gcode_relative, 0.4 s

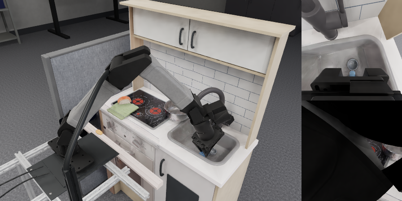R 372 -313 27, 50 -10 -86, -21 -98 -1, 16. Camera -245 -619 682, 61 58 -54, 69 -73 0

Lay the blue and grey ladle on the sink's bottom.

G91 G1 X-0.1 Y-0.3 Z-1.9 A-0.2 B0.1 C-0.3 S0.0
